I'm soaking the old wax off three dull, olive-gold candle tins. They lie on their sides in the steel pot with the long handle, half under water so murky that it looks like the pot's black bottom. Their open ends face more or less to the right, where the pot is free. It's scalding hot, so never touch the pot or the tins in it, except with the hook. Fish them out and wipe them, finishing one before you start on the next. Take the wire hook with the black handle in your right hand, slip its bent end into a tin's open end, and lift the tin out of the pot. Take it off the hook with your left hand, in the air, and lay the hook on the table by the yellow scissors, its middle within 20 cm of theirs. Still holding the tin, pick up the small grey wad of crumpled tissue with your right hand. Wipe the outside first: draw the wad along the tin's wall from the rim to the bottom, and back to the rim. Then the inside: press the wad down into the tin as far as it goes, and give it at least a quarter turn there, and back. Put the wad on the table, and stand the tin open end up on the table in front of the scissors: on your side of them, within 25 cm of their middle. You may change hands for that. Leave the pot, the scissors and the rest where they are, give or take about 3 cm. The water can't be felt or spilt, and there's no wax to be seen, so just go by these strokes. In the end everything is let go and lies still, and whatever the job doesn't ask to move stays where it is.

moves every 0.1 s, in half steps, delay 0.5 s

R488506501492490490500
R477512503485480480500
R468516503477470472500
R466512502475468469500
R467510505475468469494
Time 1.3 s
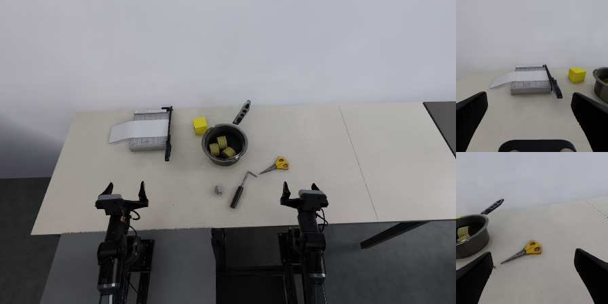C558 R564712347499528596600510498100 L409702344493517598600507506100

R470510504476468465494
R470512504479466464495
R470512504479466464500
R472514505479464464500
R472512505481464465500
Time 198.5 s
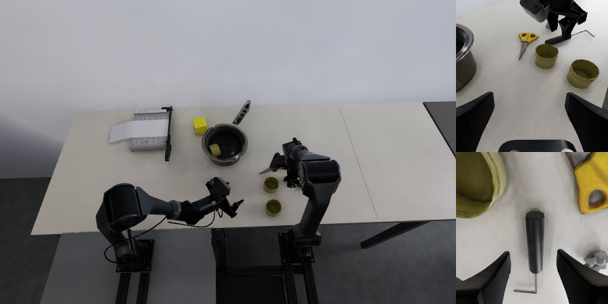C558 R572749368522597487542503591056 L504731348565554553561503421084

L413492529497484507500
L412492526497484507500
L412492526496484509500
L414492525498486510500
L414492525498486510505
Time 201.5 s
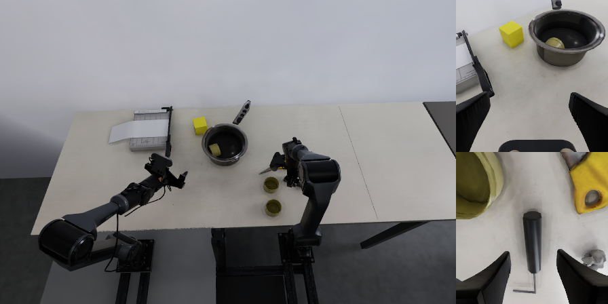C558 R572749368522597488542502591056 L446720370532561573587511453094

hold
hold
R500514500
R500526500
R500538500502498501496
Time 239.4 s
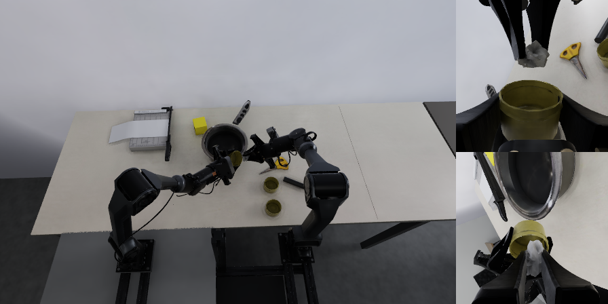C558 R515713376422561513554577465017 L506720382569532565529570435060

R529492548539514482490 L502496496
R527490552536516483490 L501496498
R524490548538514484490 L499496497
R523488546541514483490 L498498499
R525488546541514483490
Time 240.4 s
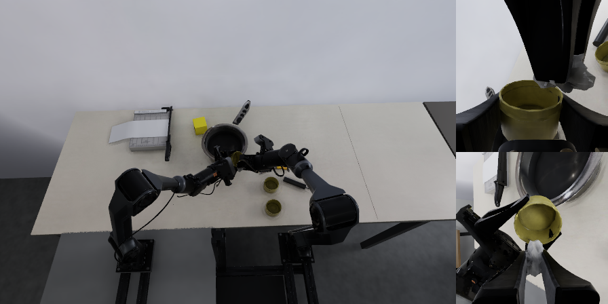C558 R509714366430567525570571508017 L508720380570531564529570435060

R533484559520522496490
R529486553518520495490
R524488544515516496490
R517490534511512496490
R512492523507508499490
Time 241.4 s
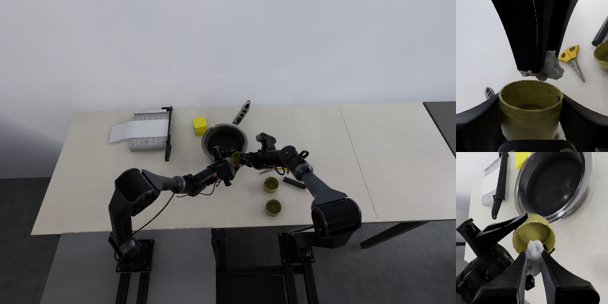C558 R512712372435566537574566512017 L508720380571531564528570435060

R487512505
R473524512
R465534519
R463542518
R468536516
R474528514
R477524512
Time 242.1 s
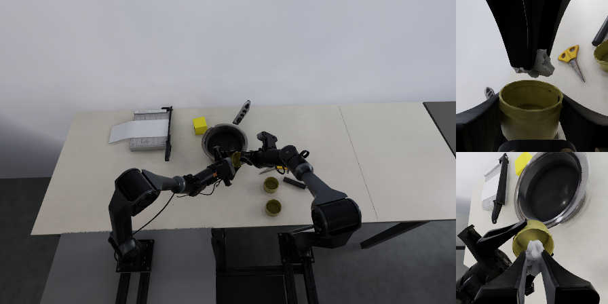C558 R512712373435565540574566512017 L508720380571531564528570435060

R479522508
R480522506
R482520505
R482520505
R482518505
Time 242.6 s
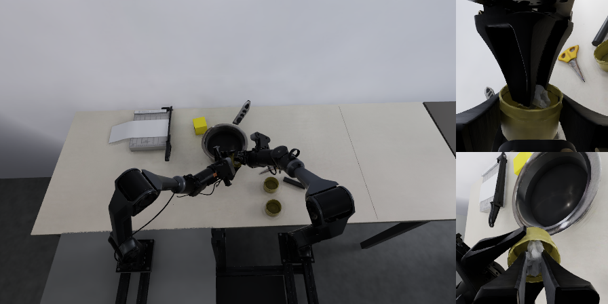C558 R507717377436565540574566512017 L508720380571531564528570435060

R485516504
R488514501
R492514499 L505498498
R494512499468528516490 L506496496
R495512498438556536490 L506498496
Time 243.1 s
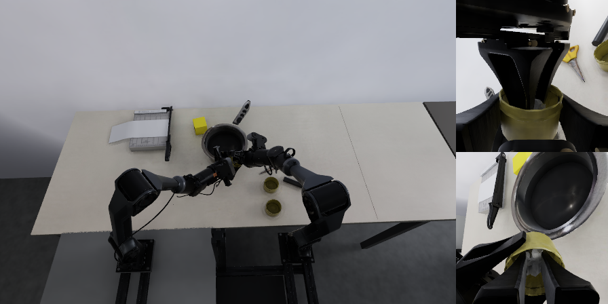C558 R504720379436565540574566512017 L508720380570531564528570435060

R495512498413580551490 L506498496
R493514497406586557490 L506496496
R494514495404588558490 L506496496
R492512494403588559490 L506496496
R494512495403588559490 L506496496
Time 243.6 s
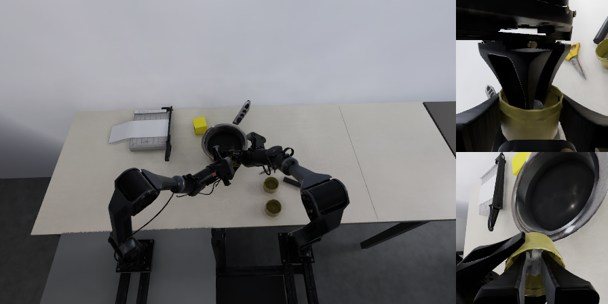C558 R503720379436565541572570502016 L507720381570532564528570435060

R494512495403588559490 L506496496
R494512495413578553490 L506496496
R494514495424568547490 L506496496
R494514495446546533490 L506496496
R494512495461530522490 L505496498
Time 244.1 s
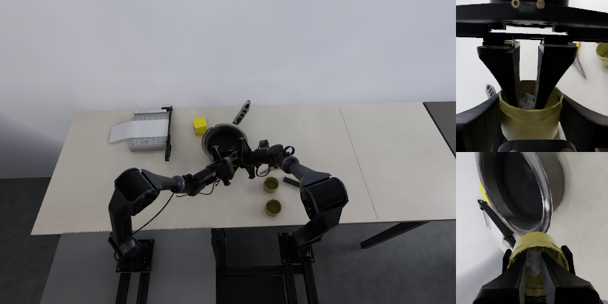C558 R503720380436565542520566428016 L507720381569532565529570435060

R496514498506488492490 L505496498
R496514498543450469490 L503496497
R496514498572422451490 L503498497
R495514498585410442490 L503498497
R495514498589408439490 L503498499
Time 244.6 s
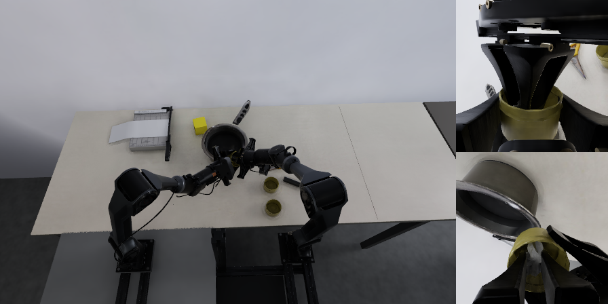C558 R503720380436565541466525409016 L507720381569532565529570434060

R493512497590406437490 L503496499
R493510497592406438490 L503496499
R495508498592404438490 L503494499
R496508498582416445490 L502494501
R496510500570430452490 L502494501
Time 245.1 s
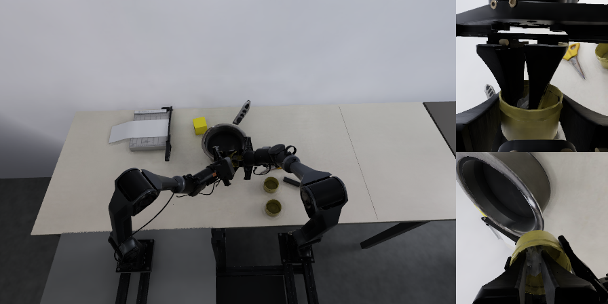C558 R503720380435564541499553415016 L507721381570532564529570434060

R495510498545452468490 L502494501
R495510498527470479490 L502494501
R495510498511486490490 L502494501
R494510495505492494490 L502494501
R494510495 L502496501
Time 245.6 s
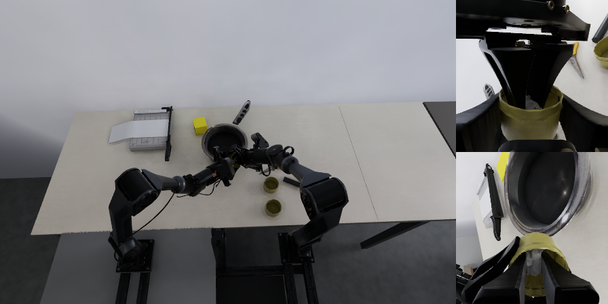C558 R503721379435565539566574487016 L507721380569533564528569434060

R494510495 L502496501
R494510495 L502496501
R494510495 L502496501
R494508495 L502496501
R494508495 L502496501
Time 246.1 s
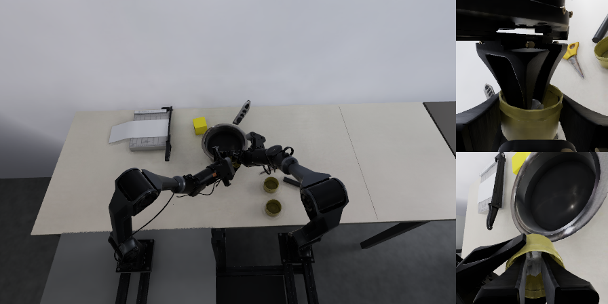C558 R503721380435565540574566511016 L507721381569532564528570434060

R494508495 L502496501
R494508495
R494508495
R494508495
R494508495
R508494486
R523480478
R540464465
R548456456 L493508501
R540466461496496500490 L481522507493494506490
R552480467502494490490 L471534515490490508490
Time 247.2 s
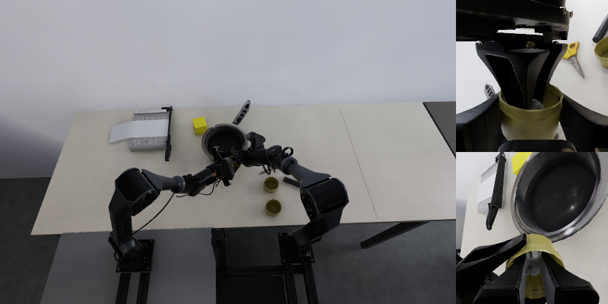C558 R503721380436565540574566512016 L507721381570532564528570434060

R569490474512492479490 L471536515490490508490
R562496480514494480490 L475534511490492507490
R568514491509492475490 L490536493482494501490
R571532497502492472490 L507538475476498496490
R578540502499490469490 L521538463471500491490
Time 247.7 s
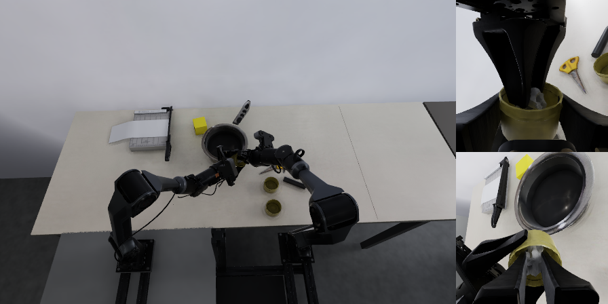C558 R511713375436565542575565513016 L512715378574526562528572437060

R580546503496488465490 L529536456468502488490
R581550506493488466490 L532534453469502486490
R580548508492488468490 L531532455469500486490
R582546508491486467490 L534532454470500489490
R584546509488484468490 L534532454468500488490
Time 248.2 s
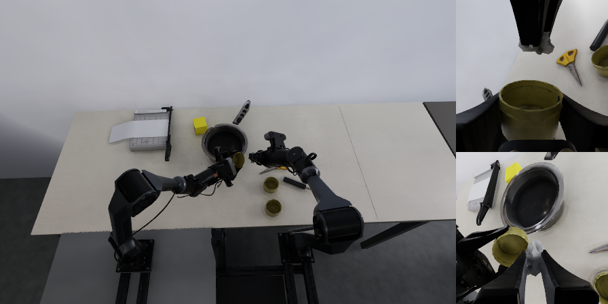C558 R525712375445570546583552520016 L510720378572532562530567432060

R582546508488484468490 L533530456468500488490
R583546507485484469490 L536526455469500486490
R583546507485484471490 L538524454471500487490
R581544506484484473490 L539522456471500487490
R583544507484482473490 L539524456471498487490
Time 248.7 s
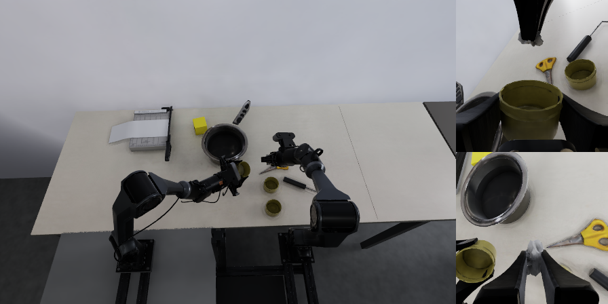C558 R539720377457580542590535525016 L515725371574536556534551421060

R583546505481480474490 L539526456468496488490
R579544505481480474490 L539526458470496489490
R580544503480478476490 L533534466469494490490
R582544504480478476490 L526542472468492492490
R578540502479478478490 L521542479470492493490
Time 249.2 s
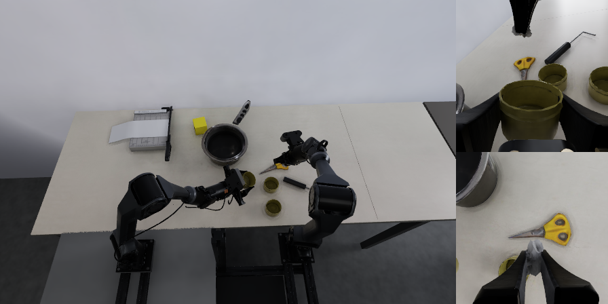C558 R557728381472591532593517533016 L521732361577542548538529412060

R578542502479478478490 L516544485478494495490
R581546501477476479490 L512546492486496496490
R572542500478478481490 L511538494493498497490
R562554495475474482490 L513518495
R552566493471470482490 L515498496501500494490
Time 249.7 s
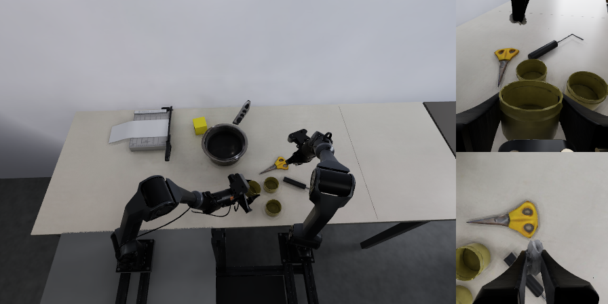C558 R573735384484596521589505544016 L526740354577547542544509410060

R534572489475476487490 L516488498503502493490
R519570487480484491490 L514488498502502495490
R508546488488492497490 L513494499502500495490
R505526494495496498490 L512500499
R502512495496498498534 L510502498502502496514
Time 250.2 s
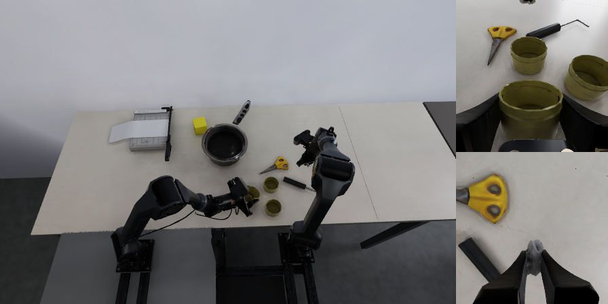C558 R586744387495600508581499558016 L526749353575552540547501412060

R501508494496498498534 L505502498
R501508492496498498527 L498502495
R501508492496498498507 L493506492502500496491
R501478494 L489510491
R501446494 L486516487500502500504
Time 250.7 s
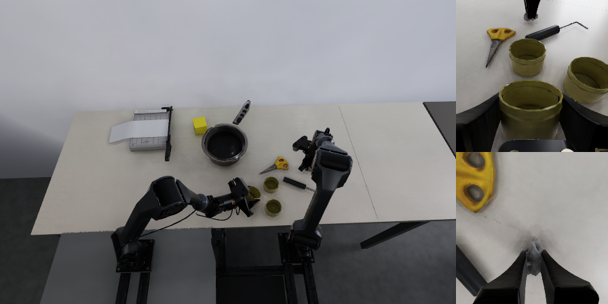C558 R589753386498600499576502565019 L526749353576551541547501412061

R500434496 L488514488498502499507
R499416497 L493510490498502499512
R499408497 L494506493500500500508
R499416497 L496504494500502500505
R499442497 L479484484
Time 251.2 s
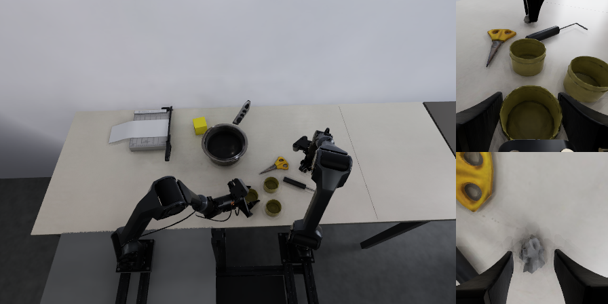C558 R590752386499600499576502565049 L526750353577549541547501412066

R500468496 L460462473
R500484496 L456452471
R501488498 L463436475
R501486498 L469432477
R501486498 L470436478
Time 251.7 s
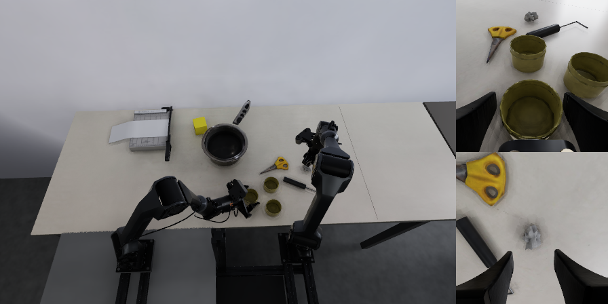C558 R590738386499600499575502566049 L524750352577549541547500412079

R501488498 L479462484
R500492500 L484472486
L487474490
L489472491
L491474491
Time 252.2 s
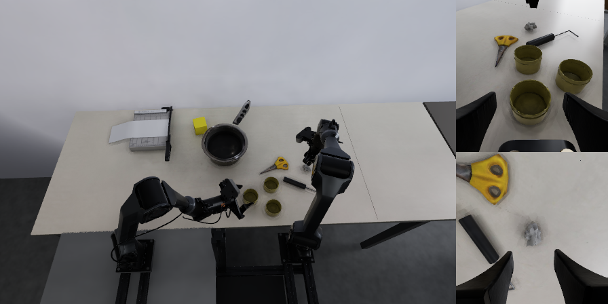C558 R590737386499600498575502566049 L518740348577548541547500412079

L491480491
L491484491
L491486491
L492486494
L492488494
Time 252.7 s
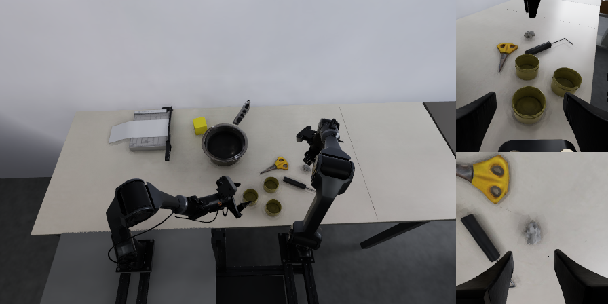C558 R590735386499600498575502566049 L515731347578548541547500412079

L494492495
L494496495
L495500496
L495500496
L495502496
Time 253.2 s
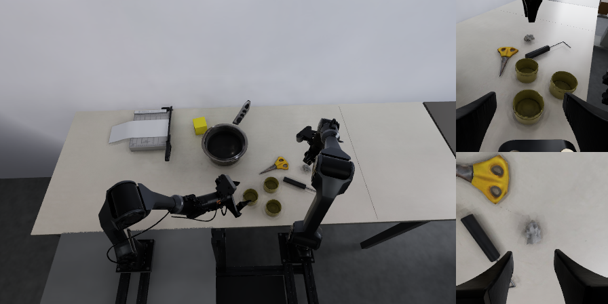C558 R590735386499600498575502566049 L514727346578548541547500412079

L495502496
L497502497
hold
hold
hold
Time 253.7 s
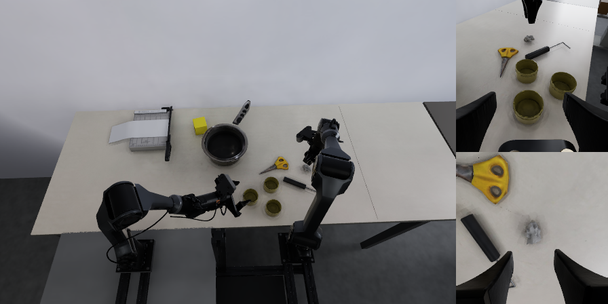C558 R590735386499600498575502566049 L514726346578548541547500412079

hold
hold
hold
hold
hold
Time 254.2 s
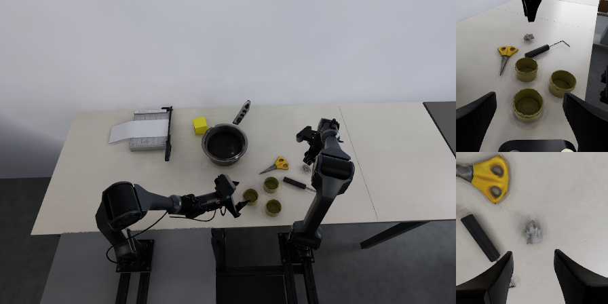C558 R590735386499600498575502566049 L513726345577549541546500411079

hold
hold
hold
hold
hold
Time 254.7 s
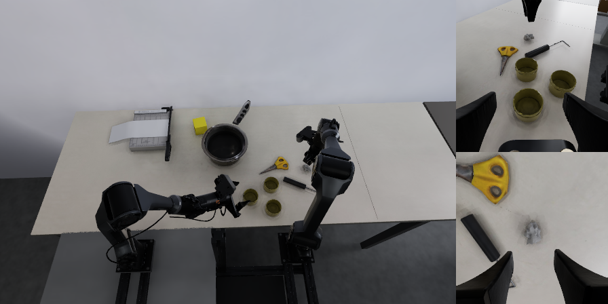C558 R590735386499600498575502566049 L513726345577549541546500411079

hold
hold
hold
hold
hold
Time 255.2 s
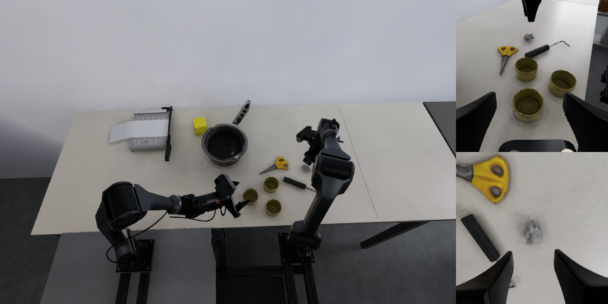C558 R590735386499600498575502566049 L513726345577549541546500411079

done
